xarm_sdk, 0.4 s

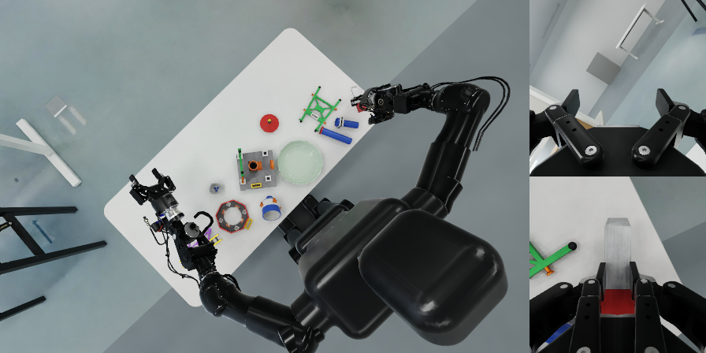R 331 -509 59, 32 -19 -93, -42 -91 4, 27. L 645 321 264, 99 -11 0, -6 -56 -83, 88. Camera 274 85 1173, 8 -6 -99, -69 -73 -1
right.set_servo_cartesian([330.7, -508.7, 59.3, 177.8, -21.6, -24.2])
right.set_gripper_position(260)
left.set_servo_cartesian([644.8, 321.0, 263.5, -89.8, -34.2, -96.5])
left.set_gripper_position(850)

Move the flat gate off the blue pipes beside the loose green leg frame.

right.set_servo_cartesian([329.3, -503.5, 28.9, 180.3, -20.3, -30.6])
right.set_gripper_position(0)
